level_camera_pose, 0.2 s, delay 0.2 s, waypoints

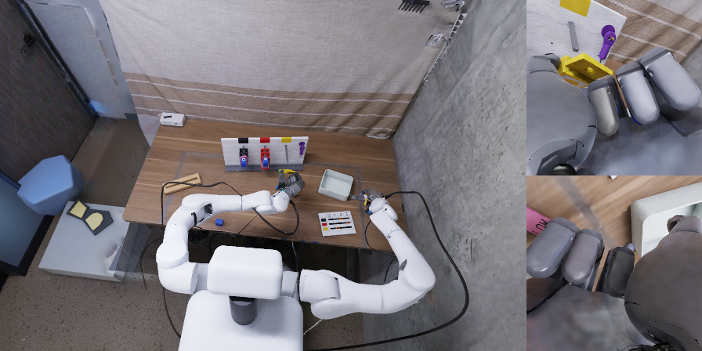R 484 1263 682, -52 78 36, -84 -38 -38, 51, tips -27 -133 239, -24 -190 239, -4 -138 138, 19 -142 130, 32 -145 124. L 141 1202 794, -16 -6 99, 91 38 17, 42, tips -52 142 230, -50 193 231, -18 138 131, 4 142 127, 23 144 123. Camera 1394, 1 84 54, 100 -2 0
R621816421448578536416462462051t500500500i500500500m500500500r500500500l500500500 L535800449484494599591538517042t500500500i500500500m500500500r500500500l500500500

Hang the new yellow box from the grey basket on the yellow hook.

R633821416456581539412467467054 L535802450484508598595530513000
